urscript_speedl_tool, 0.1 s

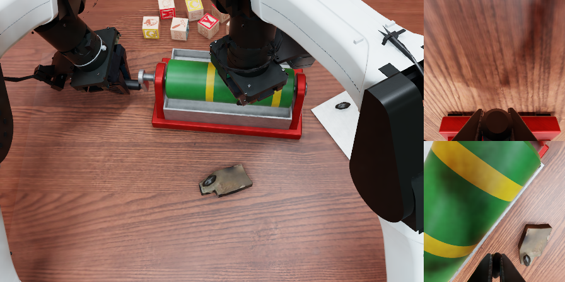R 47 594 347, -1 100 -7, 50 -6 -86, 6. L -153 675 421, 39 92 -1, 9 -3 100, 18. Camera 715, 0 91 42, 100 0 0

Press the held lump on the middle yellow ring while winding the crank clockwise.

speedl(in_tool([-0.133, 0.126, 0.129, 0.01, -0.18, -0.38]), a=5) # right
rq_move(255) # right
speedl(in_tool([0.000, 0.000, 0.000, 0.00, 0.00, 0.00]), a=5) # left
rq_move(221) # left
